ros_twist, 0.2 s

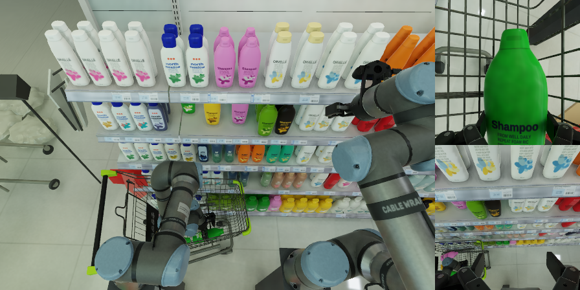R 376 -369 422, 49 -1 -87, -3 -100 0, 88. L 278 84 -651, -31 -25 -92, -92 -17 36, 76. Camera -124 -7 1001, 55 2 -83, 3 -100 -1

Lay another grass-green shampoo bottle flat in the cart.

right_twist: {linear: {x: 0.000, y: 0.000, z: 0.000}, angular: {x: 0.00, y: 0.00, z: 0.00}}
right_gripper: {position: 0.088}
left_twist: {linear: {x: 0.002, y: -0.002, z: 0.000}, angular: {x: 0.00, y: 0.00, z: 0.00}}
left_gripper: {position: 0.088}
